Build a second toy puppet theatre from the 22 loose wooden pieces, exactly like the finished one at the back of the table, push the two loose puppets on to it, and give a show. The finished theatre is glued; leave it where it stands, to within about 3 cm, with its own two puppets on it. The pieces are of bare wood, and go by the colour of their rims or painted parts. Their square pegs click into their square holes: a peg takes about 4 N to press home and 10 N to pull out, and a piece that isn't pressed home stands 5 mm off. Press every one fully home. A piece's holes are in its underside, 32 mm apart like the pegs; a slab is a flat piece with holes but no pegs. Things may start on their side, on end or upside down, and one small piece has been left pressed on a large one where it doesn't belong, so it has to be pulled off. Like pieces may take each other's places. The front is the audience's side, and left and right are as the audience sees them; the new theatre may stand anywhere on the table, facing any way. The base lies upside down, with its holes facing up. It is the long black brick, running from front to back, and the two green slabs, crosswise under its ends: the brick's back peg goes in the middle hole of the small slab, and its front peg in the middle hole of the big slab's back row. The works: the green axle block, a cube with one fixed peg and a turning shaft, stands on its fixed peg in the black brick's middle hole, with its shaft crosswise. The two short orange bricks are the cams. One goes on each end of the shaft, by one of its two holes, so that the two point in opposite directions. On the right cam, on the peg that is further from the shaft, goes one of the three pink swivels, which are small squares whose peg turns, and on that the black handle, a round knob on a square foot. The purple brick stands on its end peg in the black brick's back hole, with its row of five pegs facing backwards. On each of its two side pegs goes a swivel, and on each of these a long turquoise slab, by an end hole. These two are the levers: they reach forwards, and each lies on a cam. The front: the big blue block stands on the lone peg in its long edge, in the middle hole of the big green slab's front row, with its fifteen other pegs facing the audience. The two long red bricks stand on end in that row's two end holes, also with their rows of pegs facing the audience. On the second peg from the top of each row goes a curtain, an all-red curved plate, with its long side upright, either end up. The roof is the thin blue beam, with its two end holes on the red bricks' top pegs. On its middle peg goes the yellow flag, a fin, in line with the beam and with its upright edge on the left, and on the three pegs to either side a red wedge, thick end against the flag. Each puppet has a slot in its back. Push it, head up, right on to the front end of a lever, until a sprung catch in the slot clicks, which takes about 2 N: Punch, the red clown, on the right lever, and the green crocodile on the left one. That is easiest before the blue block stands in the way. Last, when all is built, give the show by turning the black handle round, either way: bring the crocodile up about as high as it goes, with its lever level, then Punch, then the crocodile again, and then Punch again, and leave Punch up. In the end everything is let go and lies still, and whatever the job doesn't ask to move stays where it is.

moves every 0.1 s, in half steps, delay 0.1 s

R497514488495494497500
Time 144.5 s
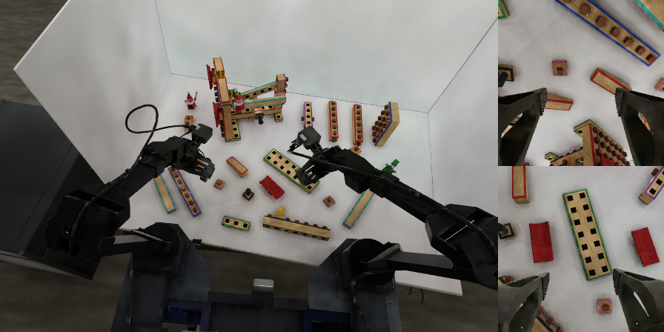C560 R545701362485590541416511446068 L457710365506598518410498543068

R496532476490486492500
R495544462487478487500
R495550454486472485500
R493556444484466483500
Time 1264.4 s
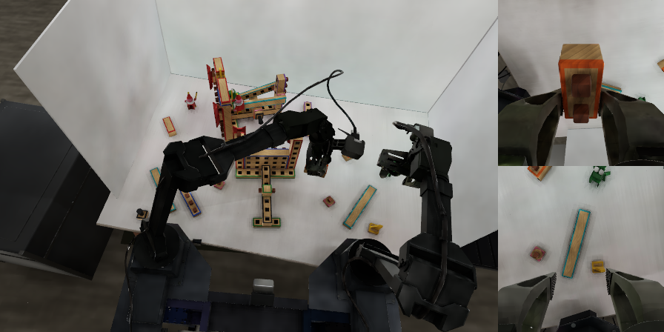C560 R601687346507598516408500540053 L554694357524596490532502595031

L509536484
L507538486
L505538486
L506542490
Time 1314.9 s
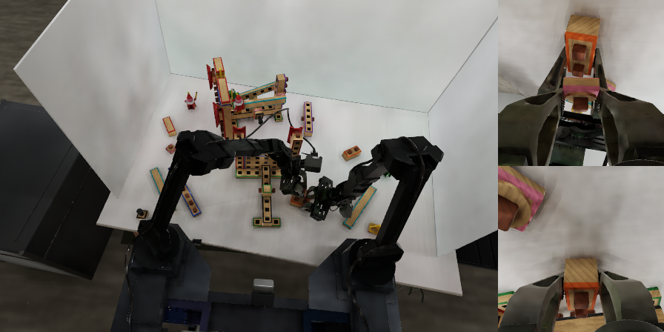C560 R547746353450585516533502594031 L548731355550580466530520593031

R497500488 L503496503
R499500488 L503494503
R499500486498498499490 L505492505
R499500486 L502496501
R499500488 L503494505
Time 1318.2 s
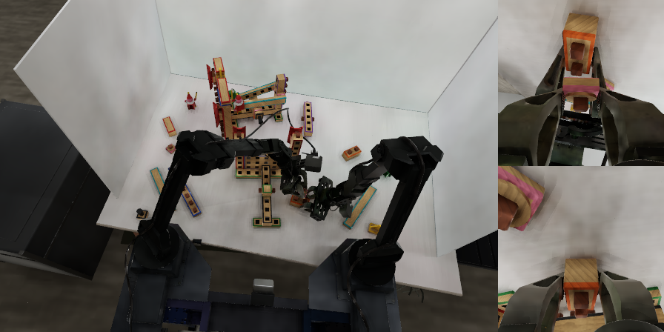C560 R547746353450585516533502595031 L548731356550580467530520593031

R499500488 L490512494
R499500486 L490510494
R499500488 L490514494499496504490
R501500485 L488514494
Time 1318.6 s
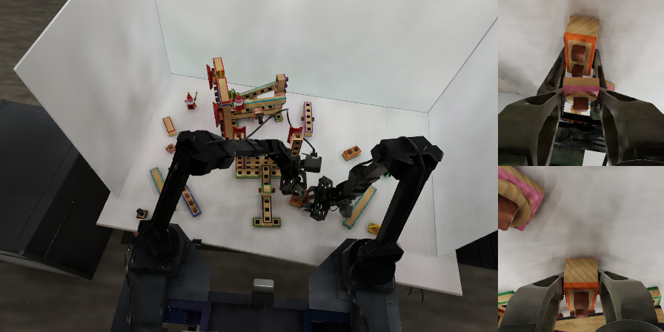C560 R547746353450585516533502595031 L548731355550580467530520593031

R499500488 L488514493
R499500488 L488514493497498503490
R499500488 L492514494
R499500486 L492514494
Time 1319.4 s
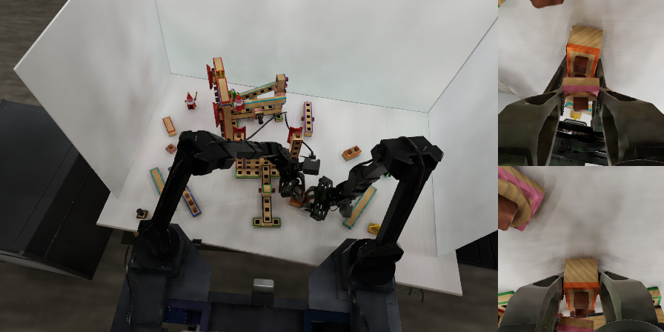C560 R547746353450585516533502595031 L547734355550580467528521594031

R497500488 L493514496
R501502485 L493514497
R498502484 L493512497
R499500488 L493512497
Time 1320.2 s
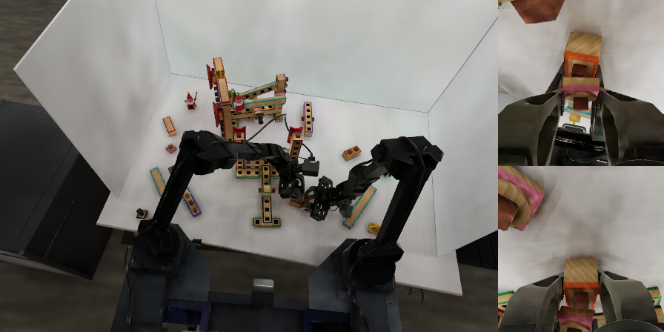C560 R547746353450585516533502595031 L547736355550580467528521594031

R498502484 L500500500500500500490
R499500486 L500500500
R498502484
R499500486
R499500486 L493512497501500504490
R499500486 L490522492499500506490
R499500486 L489524488497502507490
R499500486 L485520489499502506490
R499500488 L481516490499502506490
R499500488 L475516491499500506490
R499500488 L471514490
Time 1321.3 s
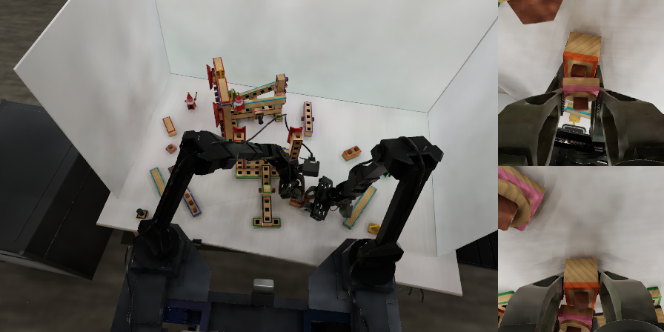C560 R547746353450585516533502594031 L547736355550580467528521594031

R498502484 L466516487496500507490
R499500486 L464516486496502507490
R499500486 L464518486496500507490
R499500486 L461518484496502507490
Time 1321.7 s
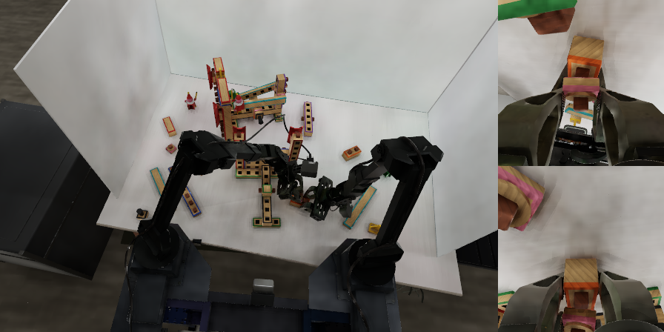C560 R547746353450585516533502595031 L546736354549581468528520594031

R499500486 L468520485497502505490
R501500487 L476516487498502500490
R502500489 L479514489499500496490
R504500489 L479516489501500494490
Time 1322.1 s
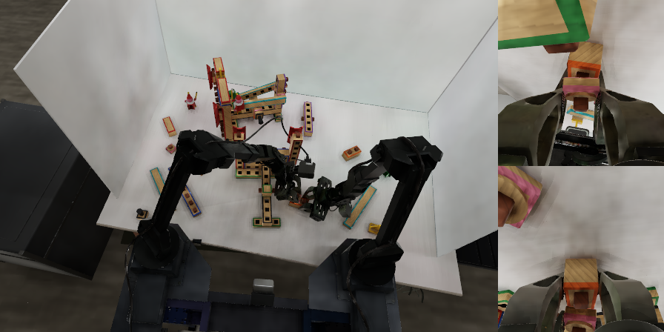C560 R546746352450585515531502595031 L544737354551580468529519594031

R502500489 L479516490504498493490
R502500489 L484514493504498491490
R502500489 L484514491504498491490
R504500489 L484516491502498491490
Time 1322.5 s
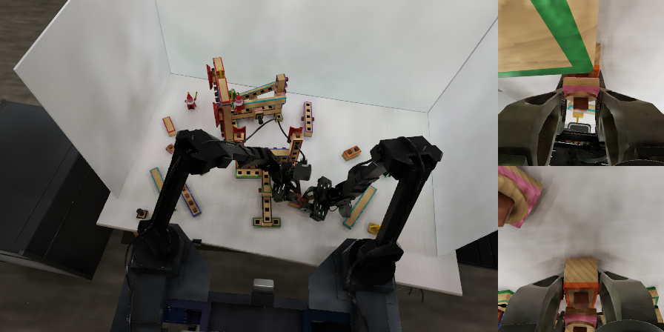C560 R546746352450585515531502595031 L544737354557577471531512594031

R504500489 L486516495503496493490
R503502487 L486516495501496494490
R504502489 L488518494503496493490
R504500489 L487522497501496496490
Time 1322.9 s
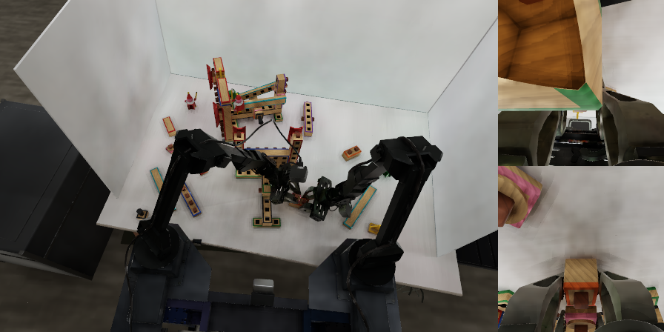C560 R546746352450585515531502595031 L544737354563573474531507595031

R502500489 L488522494
R502500491 L486522495
R504500489 L486524493497498505490
R504500489 L484526493496498507490
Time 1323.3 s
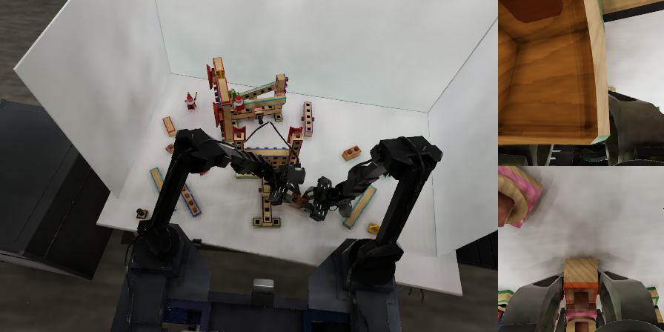C560 R546746352450585515531502595031 L544738354566571476531504595031

R502500491 L482530494496498507490
R502500489 L482530494496498507490
R504502489 L482534492496498507490
R503500487 L481532490496498507490
R503502487 L482530492496498507490
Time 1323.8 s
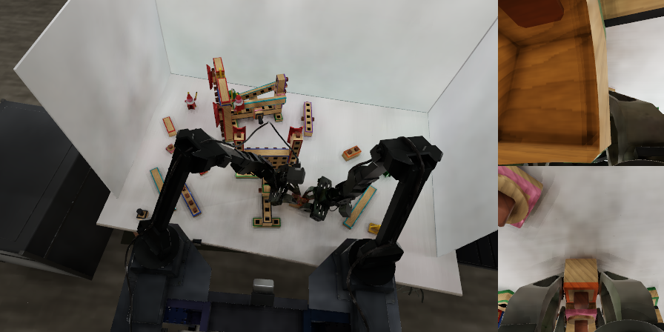C560 R546746352450585515531501595031 L544738354566571475531504595031

R502500489 L480532492498498509490
R502500491 L482532494498498509490
R502500491 L485524495497498507490
R502500489 L489518496
R504500489 L494512499499498504490
R502500489 L498508499499498502490
R502500489 L495510497
R502500489 L494510499
R504500491 L496510499
R504500489 L495510497
R501500487 L495510497
R502500489 L496510499
R502500491 L496510499
R502500489 L498508499
R504500489 L496510499
R504500489 L496510499499498502525
R502500489 L496510499499498502525
R504500489 L495510497499500502520
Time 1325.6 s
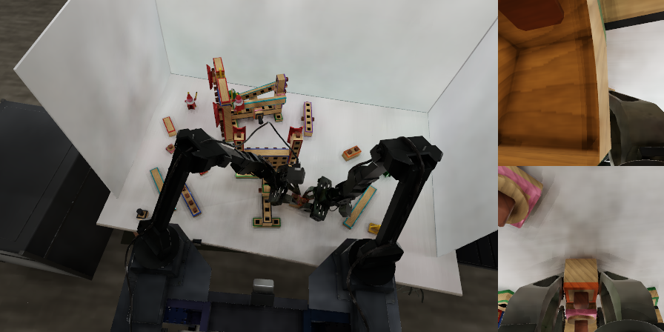C560 R546746352450585515531501595031 L544739354566571476530505595042

R504500489 L496506499
R504500489 L497504497
R502500489
R502500489 L498502499
R503502487 L498504499
R502500489 L498502499
R504500489 L488480503
R504500489 L477458507
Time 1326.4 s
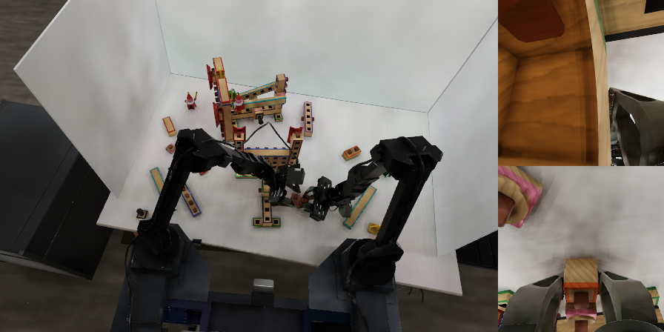C560 R546746352450585515531502595031 L543739354565572476530505595054

R502500489 L462428511503504495508
R502500491 L447412519506506492508
R503500487 L433400520508510492500
R504500489 L419400515509514494500
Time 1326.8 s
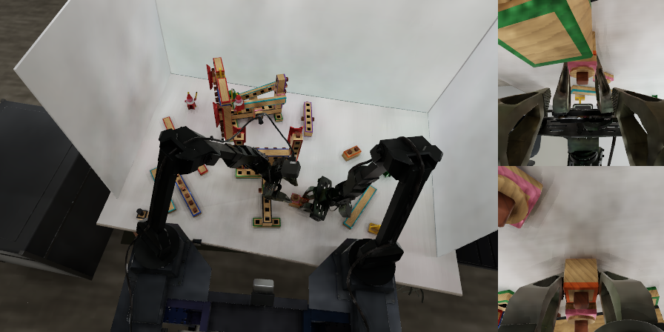C560 R546746352450585515531502595031 L538728355566571475535501594061

R502500489 L407402507512516497500
R504500489 L400408501512516499500
R502500489 L390422495513514503500
R502500489 L382430488512512507500
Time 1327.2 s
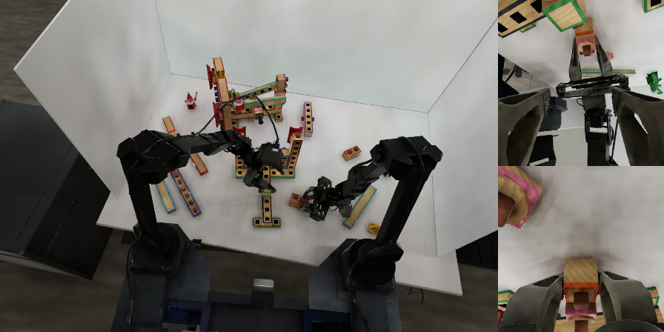C560 R546746352450585515531502595031 L523710357565571474544492589061

R504500489 L409458488506508509500
R501500487 L438478490502504508500
R503502487 L455494490497500507500
R503500487 L461494491497498507500
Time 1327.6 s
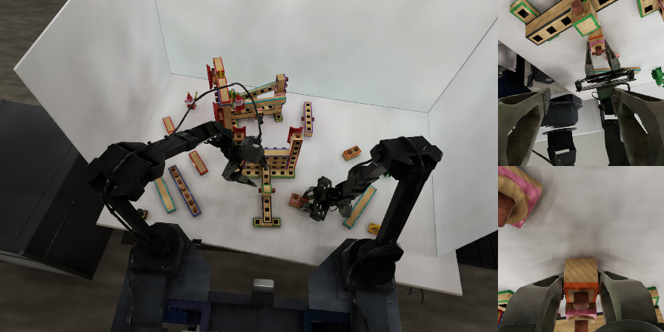C560 R546746352450585515531502595031 L509702356561575474550488586061

R502500489 L459496491497496507500
R502500489 L461494491499498506500
R504500489 L461496491497498507500
R504500489 L464498494497498507500
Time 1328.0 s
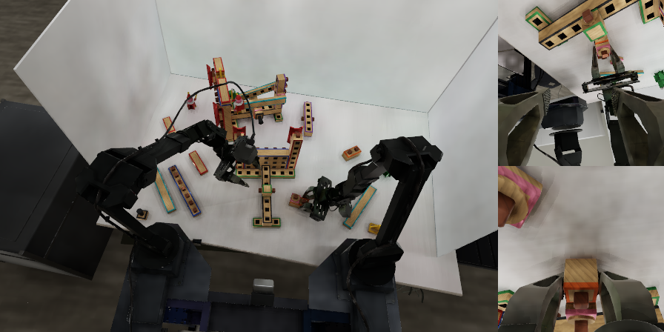C560 R546746352450585515531502595031 L503700355559577475551489585061

R504500489 L462502495496496509500
R504500489 L460504495494492510500
R502500489 L458506495494492510500
R502500489 L460508495492492510500
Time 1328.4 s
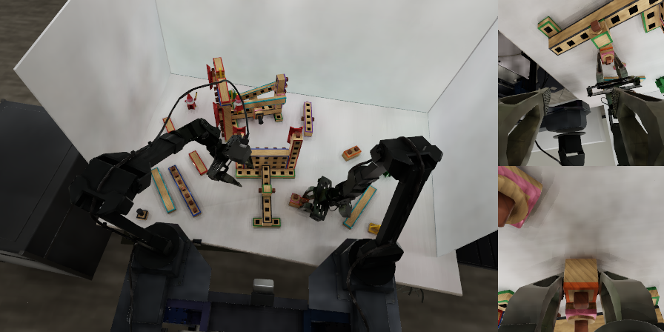C560 R546746352450585515531502595031 L498699355556580476551491586061

R501500487 L460506495493492512500
R502500489 L460508495493492512500
R504500489 L458508495494492512500
R501500487 L470506497496492507500
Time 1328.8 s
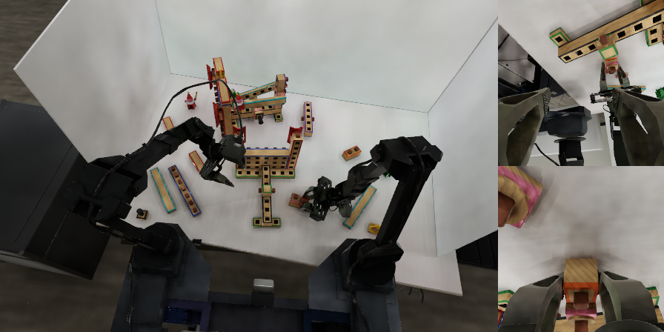C560 R546746352450585515531502595031 L492699355551582476548495587061

R504500489 L470512497492490508500
R501500487 L469516499488486511500
R504500489 L461520501487484513500
R502500489 L461520499487484513500
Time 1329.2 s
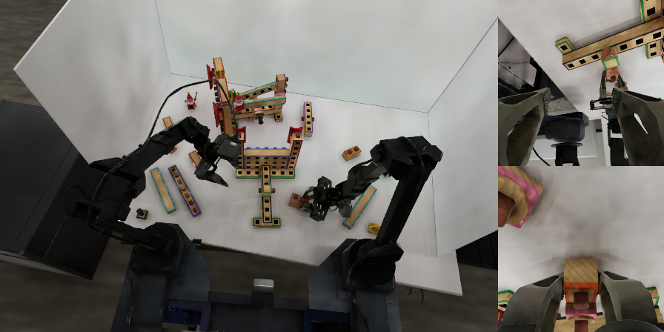C560 R546746352450585515531502595031 L487700355548584477544500590061

R504500489 L465520500489486513500
R503502487 L469520499487484513500
R502500489 L467524499485482514500
R502500489 L466526504485480514500
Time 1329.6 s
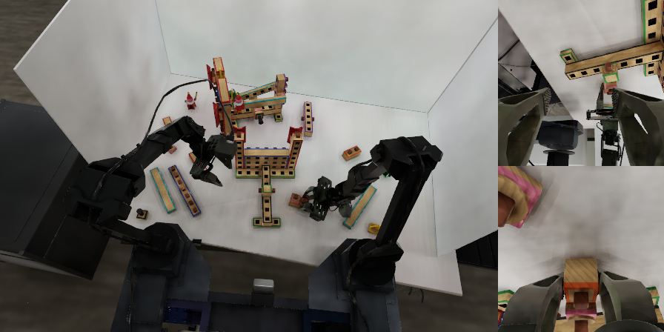C560 R546746352450585515531502595031 L482702356544587477536507593061

R503500487 L466526504485480514500
R502500489 L466526504485480514500
R504500489 L466524506487480513500
R502500489 L464524506487480513500
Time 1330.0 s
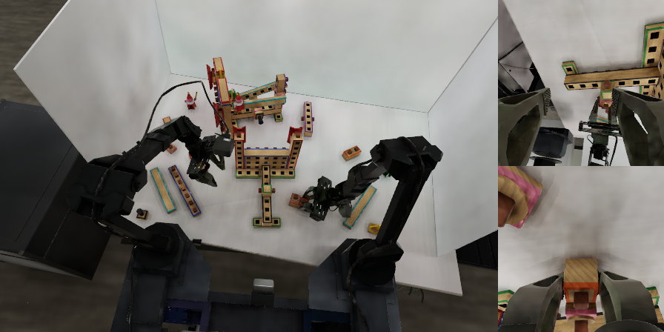C560 R546746352450585515531502595031 L477705357540589475525515596061

R503500487 L469520507489480513500
R502500489 L469520507489480513500
R503502487 L467520510489480513500
R501500487 L465522510489478513500
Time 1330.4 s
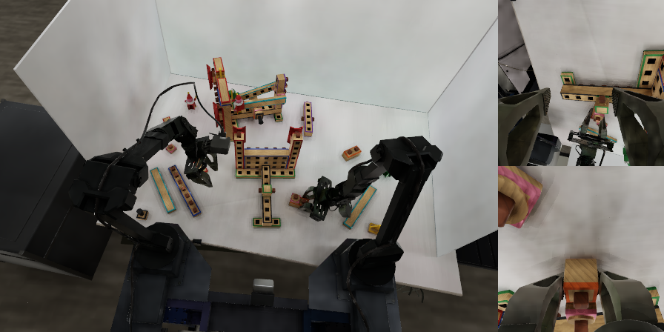C560 R546746352450585515531502595031 L472708358535590474514522597061

R501500487 L470518511491480512500
R502500489 L469518509491480512500
R503500487 L467518510489482513500
R503502487 L465518508489480513500
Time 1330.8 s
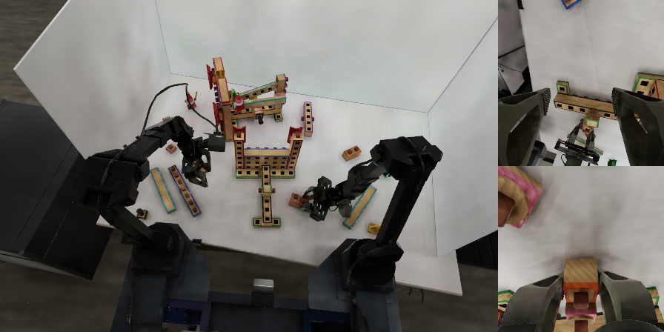C560 R546746352450585515531502595031 L467711360531591473501528596061

R504500489 L467518508491480512500
R504500489 L466518506491480512500
R502500489 L467518508491480514500
R502500491 L464518506491480514500
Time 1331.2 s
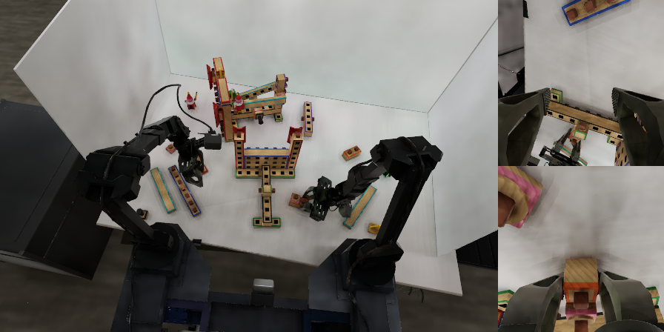C560 R546746352450585515531502595031 L462713360527592472488532594061

R502500489 L468516505491482512500
R502500489 L466516506491480512500
R502500489 L464516506491480512500
R501500487 L462518503491478514500
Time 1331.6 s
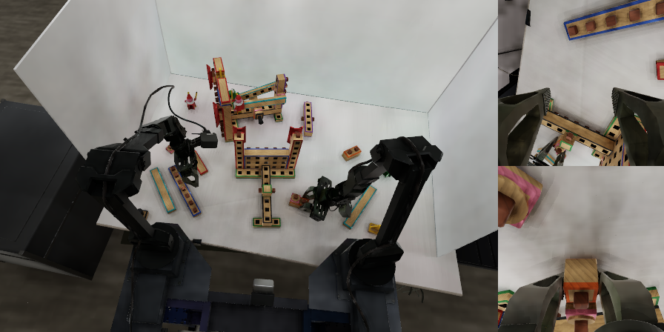C560 R546746352450585515531502595031 L457715361523593470476535590061

R504500489 L468516503493482512500
R503502487 L466516504493482512500
R503502487 L465516500491480514500
R504500489 L464516502491478514500
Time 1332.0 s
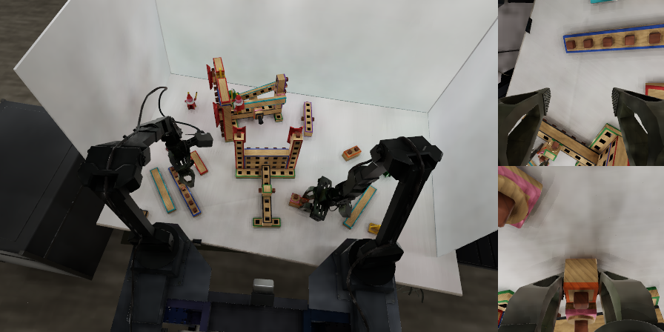C560 R546746352450585515531502595031 L451717361519593468464537586061

R504500489 L466514502491480512500
R503502485 L464516502493480512500
R502500489 L463516500491480514500
R502500491 L463516498491480514500
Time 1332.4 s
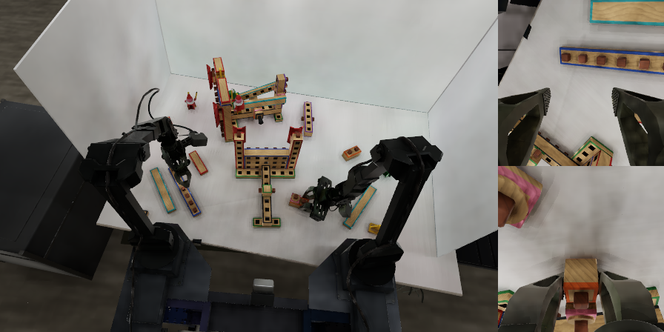C560 R546746352450585515531502595031 L446720362516593466451537579061

R504500489 L465514500493482514500
R504500489 L465514498493480514500
R504500489 L463514498493480514500
R504502489 L462514496491480514500
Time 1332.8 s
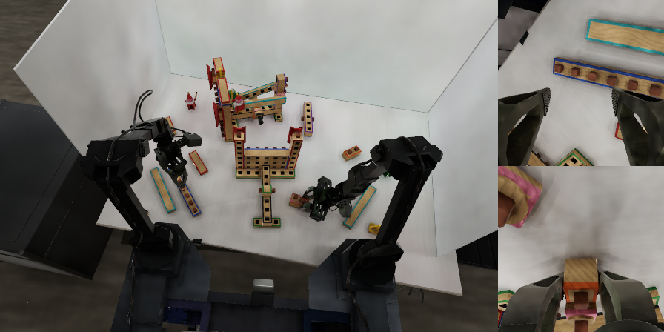C560 R546746352450585515531502595031 L441721361512593464440535572061

R502500489 L464514496493482512500
R504500489 L464514494493480514500
R502500489 L462514495493480514500
R502500489 L462516495491478514500
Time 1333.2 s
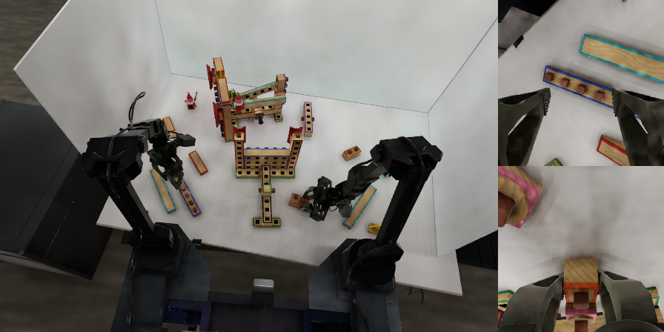C560 R546746352450585515531502595031 L435723361509592462430533563061

R504500489 L464512496493480514500
R502500489 L464512494493482514500
R503502487 L463512492493482516500
R504500489 L461512493493480516500
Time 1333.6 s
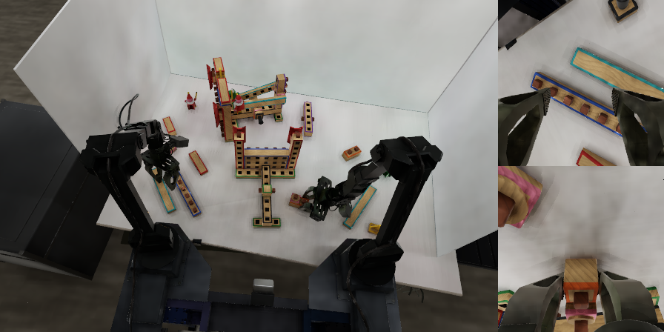C560 R546746352450585515531502595031 L430725360505591459421529554061

R504500489 L464512494493480514500
R502500491 L464512494495482514500
R503502487 L461512491493482516500
R502500489 L462514488493480516500
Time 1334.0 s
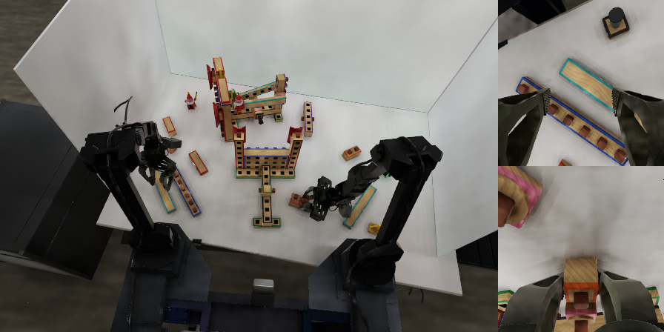C560 R546746352450585515531502595031 L424726359502590457413523544061

R501500487 L465512490493482514500
R503500487 L463510492495482515500
R503502487 L462512488493480516500
R504500491 L462512486493480516500
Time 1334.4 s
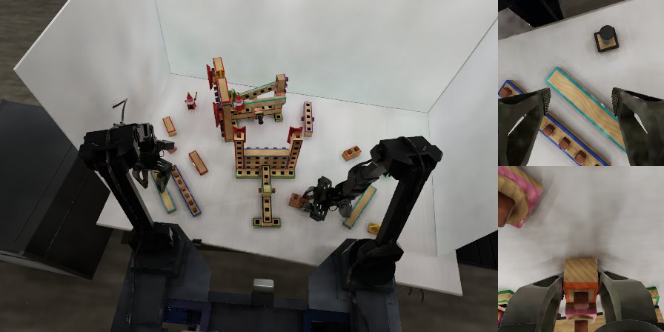C560 R546746352450585515531502595031 L419728357499589454407516534061

R502500489 L464512488493482514500
R502500489 L467512489495484514500
R504500489 L469510489495484514500
R502500489 L470510486495484514500
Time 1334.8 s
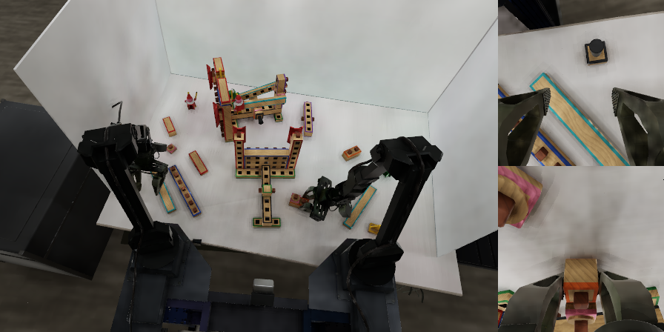C560 R546746352450585515531502595031 L414729356496587452403509524061

R502500489 L473510488496486511500
R502500489 L475508489496488509500
R504500489 L477508491498490509500
R502500489 L483510490497492507500
